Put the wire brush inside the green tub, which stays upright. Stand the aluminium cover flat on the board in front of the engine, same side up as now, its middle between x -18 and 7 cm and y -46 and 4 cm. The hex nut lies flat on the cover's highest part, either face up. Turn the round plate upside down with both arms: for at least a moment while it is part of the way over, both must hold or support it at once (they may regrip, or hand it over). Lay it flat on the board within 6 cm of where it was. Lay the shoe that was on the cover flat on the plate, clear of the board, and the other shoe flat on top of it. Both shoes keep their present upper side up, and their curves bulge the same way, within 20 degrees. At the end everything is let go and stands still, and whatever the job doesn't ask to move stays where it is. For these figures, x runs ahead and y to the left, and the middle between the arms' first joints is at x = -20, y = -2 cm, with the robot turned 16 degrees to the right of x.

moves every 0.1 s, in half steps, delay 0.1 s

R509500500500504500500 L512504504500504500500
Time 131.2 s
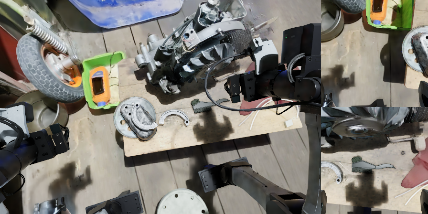C574 R559615300488590542597501526098 L426616263489590543596499527098

R518500500500506500500 L524508506500506500500
R534500500500514500500 L549516514502514501500
R550500499500520500500 L567516519505518503500
R548500498500520500500 L564510515507516504500
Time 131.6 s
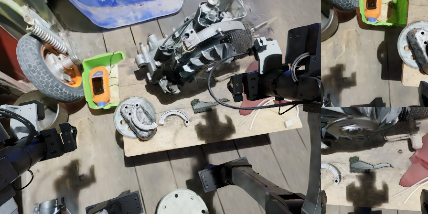C574 R563615300490590543598501521098 L431619265492590542598498521098

R551500497500522500500 L565510514507516504492
R555500495500524500500 L568514517504516505492
R563500492500526500500 L576518519504518505500
R544500494500518500500 L550510512505510503500
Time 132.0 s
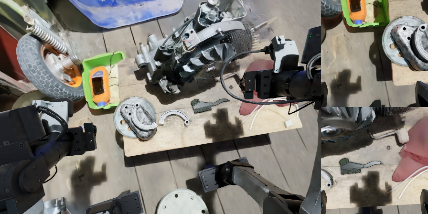C574 R572615300496590544600501508098 L444623268497590544600500507091

R543500491500518500500 L548508512505508503495
R549500487500520500500 L555508515507512504495
R560500484500526500500 L573514520507518504500
R542500488500518500500 L548510512505510503500
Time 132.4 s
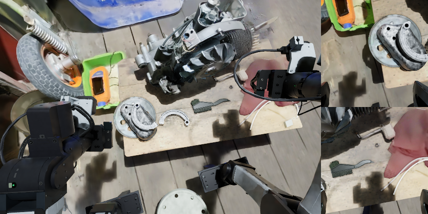C574 R580615299501590544600500496098 L455627271501590544600501497087

R541500485500518500500 L547510513504510502500
R548500482500522500500 L556514518505512503500
R557500478500526500500 L574520523504518502500
R541500483500518500500 L552520518502512501500
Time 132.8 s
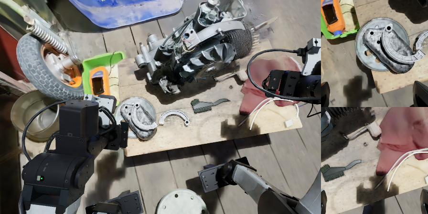C574 R588615297507590543599500484098 L466629274504589546599502487087

R536500483500516500500 L551522520501512503492
R536500483500516500500 L559522522503514504492
R542500479500520500500 L576526524503518504500
R531500484500514500500 L550522517501512503500
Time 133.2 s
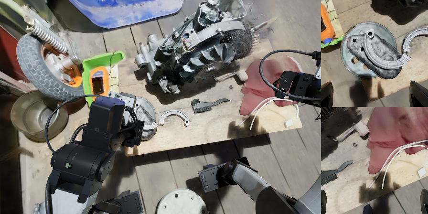C574 R595615294511590542596500474098 L476632277508588546597503476079

R520500488500510500500 L550520517501512503500
R515500492500508500500 L559520522504514502500
R516500490500508500500 L577526525504520502500
R513500493500506500500 L554520517501514503500
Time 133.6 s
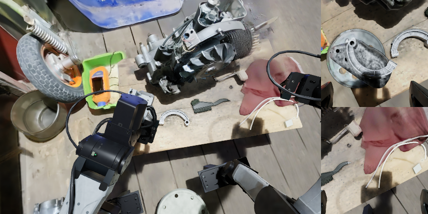C574 R598615293513590542595500469098 L485635279512588546595504469079

R509500496 L554520517501514503492
R504500497 L563518522504516502492
R504500497 L579520525504522502500
R504500497 L557510521504516502500
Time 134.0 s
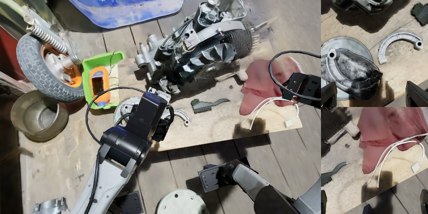C574 R599615292514590542594500467098 L495640281515589544591505460072

R504500497 L560500527506518501495
L573492533513520498495
L589496537513526498500
L564496524507520499500
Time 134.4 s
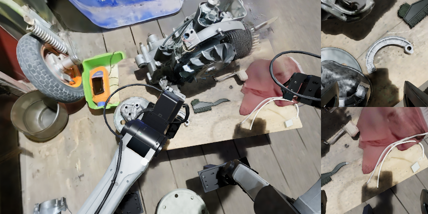C574 R600615292514590541594500467098 L507646284518589541586506450067

L565496527507520499500
L578494532510522498500
L595500534511526497500
L571498524508520497500
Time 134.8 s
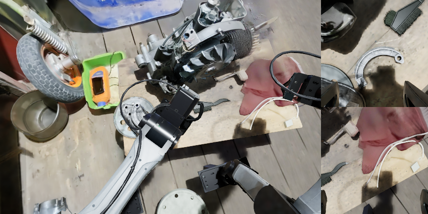C574 R600615292514590541594500466098 L517650287520589540581508441067

L569498523506522497492
L579494530509524496492
L596500532509528496500
L575500521505522496500
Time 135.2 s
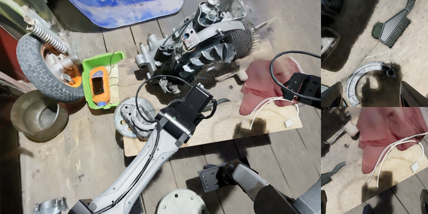C574 R600615292514590541594500466098 L527653291523589539574510434060

L576500519505524496500
L584496526505524494500
L599502527507530495500
L576504515505524496500
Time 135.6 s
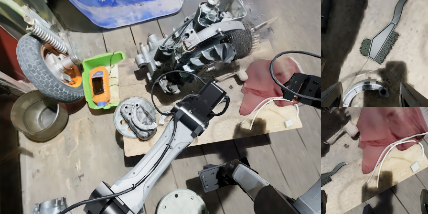C574 R600615292514590541594500466098 L537656294526589537567511427060

L574506514504524497492
L583504523505524496492
L592508523505526496500
L570510512502522496500
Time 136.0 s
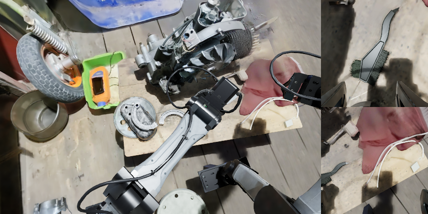C574 R600615292514590541594500466098 L549659298530588536559513420052

L556518509501518498500
L547516513502514496500
L544518514503512495500
L540520510500510496500
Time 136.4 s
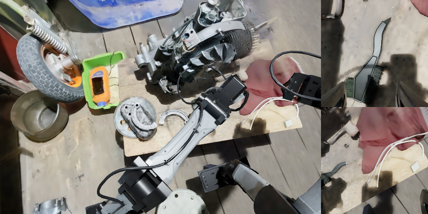C574 R600615292514590541594501466098 L555664300531589534553513417052

L540512510501510494500
L539504511504510493500
L533496506504508493500
L530496507504506493500
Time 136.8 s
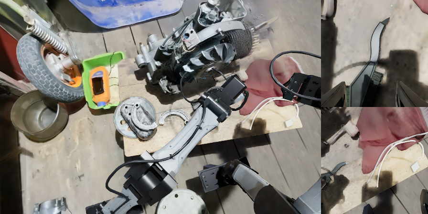C574 R600615292514590541594501466098 L557669301530590532552513415052

L532498508504506493500
L531502509504506493500
L531506509502506492500
L528502508502506492500
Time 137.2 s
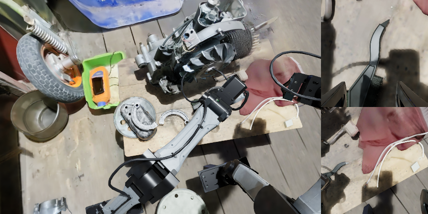C574 R600615292514590541594501466098 L558670302531590532551513415052

L527494505504506493500
L525488504504506493500
L524488506504504493500
L525488504504504493500
L524488506504504493500
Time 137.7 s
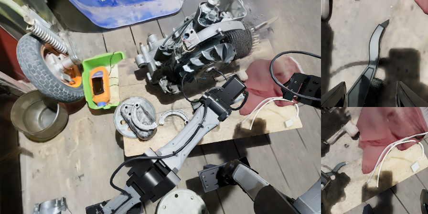C574 R600615292514590541594501466098 L559671302531589532551513415052

L520492501501504494500
L512496499
L504500500
hold
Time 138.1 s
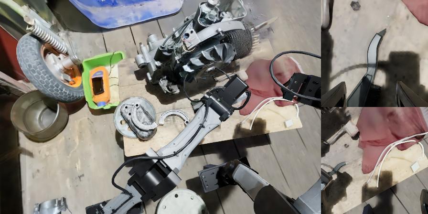C574 R600615292514590541594501466098 L562670302534588532550512414052

hold
hold
hold
L505514507502502501500
L512530511
